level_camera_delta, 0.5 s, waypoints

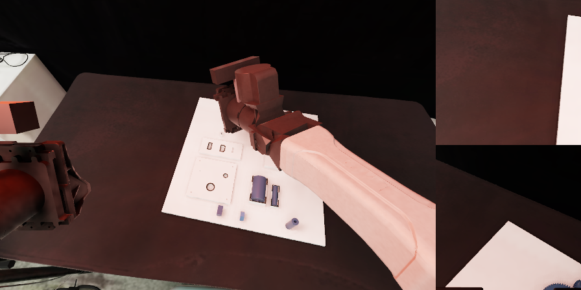R 24 427 349, -37 52 77, 90 0 43, 9. L -214 315 112, -2 67 74, 100 1 2, 25. Camera 528, 1 85 53, 100 -1 0

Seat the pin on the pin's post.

R500535496496501498491 L500500500500500500501
